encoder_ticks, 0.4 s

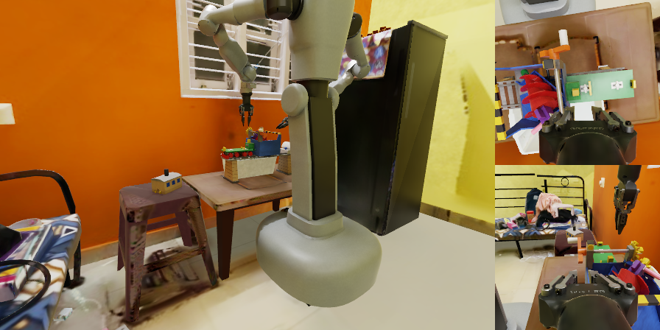R joints -37 34 -53 90 32 20 -33, 286 -49 326, 4 91 -42, 100 -5 -1, 20. L joints -18 -58 93 -97 24 -22 55, 406 112 342, -1 2 -100, 15 99 2, 31. Camera -814 885 450, 81 -53 -25, -54 -84 1
1628,2438,1448,3069,2411,2278,1675,20,1839,1384,3102,950,2320,1792,2672,31

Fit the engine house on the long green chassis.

1628,2438,1448,3069,2411,2278,1675,20,1784,1460,3212,933,2563,1770,2502,32
